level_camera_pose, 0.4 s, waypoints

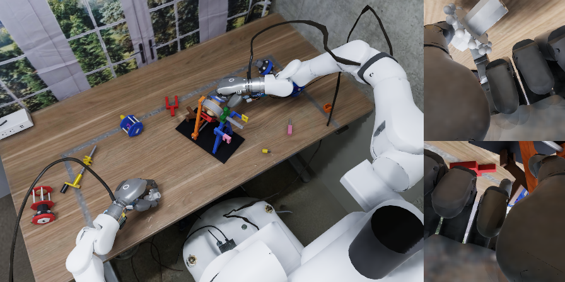R 13 999 722, -47 86 -20, 73 26 -63, 27, tips -58 -135 235, -56 -171 236, -24 -130 145, -1 -129 144, 15 -131 138. L -194 1050 374, 43 90 10, -24 1 97, 20, tips -53 154 220, -54 183 220, -26 152 124, -7 162 127, 13 158 114. Camera 1093, 0 87 50, 100 0 0
R503750430453586480573526437027t500500500i500500500m500500500r500500500l500500500 L452762344543590510476501597020t500500500i500500500m500500500r500500500l500500500

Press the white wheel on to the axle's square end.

R503750430453586480573525437029 L462749347539592507487498599000
